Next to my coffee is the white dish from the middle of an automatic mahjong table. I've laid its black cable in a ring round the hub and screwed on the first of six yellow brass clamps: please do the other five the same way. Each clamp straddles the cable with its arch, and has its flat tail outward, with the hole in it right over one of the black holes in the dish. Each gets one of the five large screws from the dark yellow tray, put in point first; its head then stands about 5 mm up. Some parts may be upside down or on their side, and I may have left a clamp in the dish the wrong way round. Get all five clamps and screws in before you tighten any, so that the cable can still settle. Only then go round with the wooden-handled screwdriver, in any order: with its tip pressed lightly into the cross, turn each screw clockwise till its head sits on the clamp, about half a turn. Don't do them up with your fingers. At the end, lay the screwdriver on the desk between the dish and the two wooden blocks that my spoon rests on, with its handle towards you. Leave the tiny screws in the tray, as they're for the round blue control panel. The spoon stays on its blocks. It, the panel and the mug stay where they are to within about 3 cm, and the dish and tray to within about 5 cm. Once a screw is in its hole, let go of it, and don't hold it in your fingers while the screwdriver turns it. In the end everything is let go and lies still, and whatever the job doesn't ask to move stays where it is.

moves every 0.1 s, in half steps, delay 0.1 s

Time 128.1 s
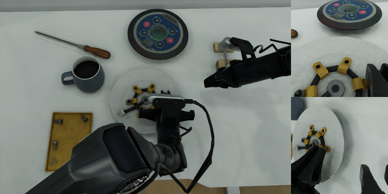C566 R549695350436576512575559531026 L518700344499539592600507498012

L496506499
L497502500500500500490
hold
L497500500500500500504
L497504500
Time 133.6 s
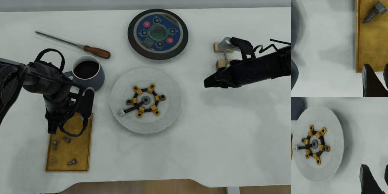C566 R549695350436576512575559531026 L446709329483598502489501401021

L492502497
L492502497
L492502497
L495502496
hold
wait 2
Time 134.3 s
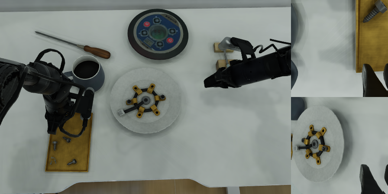C566 R549695350436576512575559531026 L446709329482598502489500401021

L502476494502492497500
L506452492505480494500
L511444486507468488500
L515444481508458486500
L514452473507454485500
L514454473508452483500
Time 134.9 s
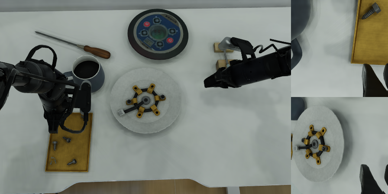C566 R549695350436576512575559531026 L448700327488599504508505401021

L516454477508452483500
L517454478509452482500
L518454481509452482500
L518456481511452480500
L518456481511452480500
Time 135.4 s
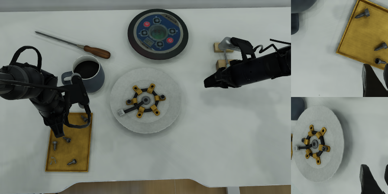C566 R549695350436576512575559531026 L450692322497600506540507409021

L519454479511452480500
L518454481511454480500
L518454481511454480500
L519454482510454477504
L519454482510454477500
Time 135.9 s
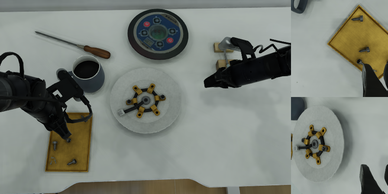C566 R549695350436576512575559531026 L453683318506599513568506426023

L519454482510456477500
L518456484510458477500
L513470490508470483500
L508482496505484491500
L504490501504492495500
